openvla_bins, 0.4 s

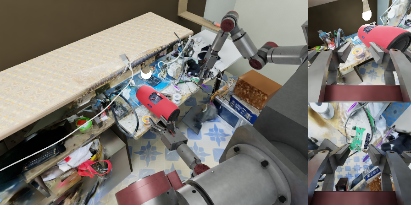R 267 -134 1168, -20 63 75, 11 -74 66, 45. L 11 79 951, -44 -47 77, 89 -12 44, 48. Camera 845, 0 -68 -73

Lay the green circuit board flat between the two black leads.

128 141 148 124 138 132 98 116 167 155 177 131 99 144
